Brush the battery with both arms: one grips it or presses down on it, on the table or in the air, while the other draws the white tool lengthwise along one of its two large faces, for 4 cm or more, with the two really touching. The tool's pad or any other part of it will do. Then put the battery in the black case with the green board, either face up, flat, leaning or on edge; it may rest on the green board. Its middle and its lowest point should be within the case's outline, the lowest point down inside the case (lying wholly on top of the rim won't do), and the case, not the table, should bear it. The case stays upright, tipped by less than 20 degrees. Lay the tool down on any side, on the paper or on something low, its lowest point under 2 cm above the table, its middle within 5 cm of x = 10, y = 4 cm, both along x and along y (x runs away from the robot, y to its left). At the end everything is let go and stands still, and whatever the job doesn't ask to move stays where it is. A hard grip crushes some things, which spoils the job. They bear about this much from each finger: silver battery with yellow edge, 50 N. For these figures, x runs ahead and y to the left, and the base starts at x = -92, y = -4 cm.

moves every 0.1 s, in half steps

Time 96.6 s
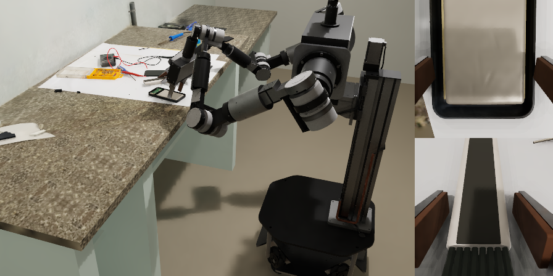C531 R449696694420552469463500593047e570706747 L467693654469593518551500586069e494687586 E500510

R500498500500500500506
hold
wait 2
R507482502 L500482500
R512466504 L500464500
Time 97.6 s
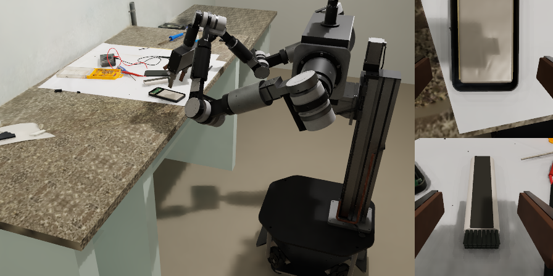C531 R456685697421552469463500593050e569704749 L469680652469594518551501586071e493678590 E500510

R510484505 L506480498
R503496501 L501494502
hold
hold
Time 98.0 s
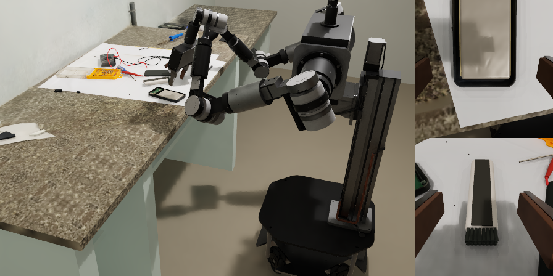C531 R457683697420552469463500593050e569704749 L470679652469594518551501586071e493677591 E500510

hold
hold
hold
hold
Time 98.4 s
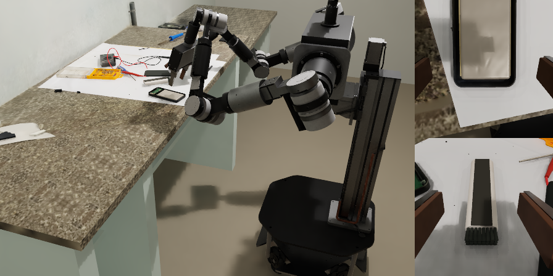C531 R457683697420552469463500593050e569704749 L470679652469594518551501586071e493677591 E500510

hold
hold
hold
hold
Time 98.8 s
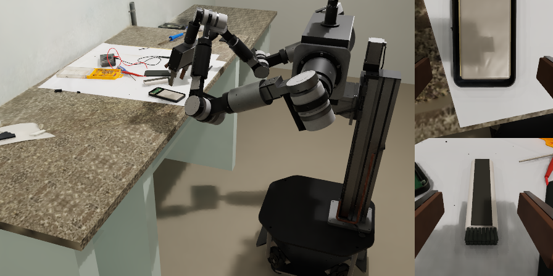C531 R457683697420552469463500593050e569704749 L470679652469594518551501586071e493677591 E500510

hold
hold
hold
hold
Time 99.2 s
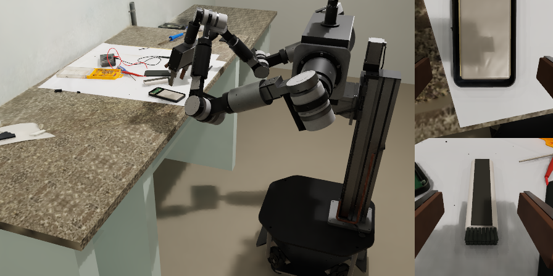C531 R457683697420552469463500593050e569704749 L470679652469594518551501586071e493677591 E500510

done
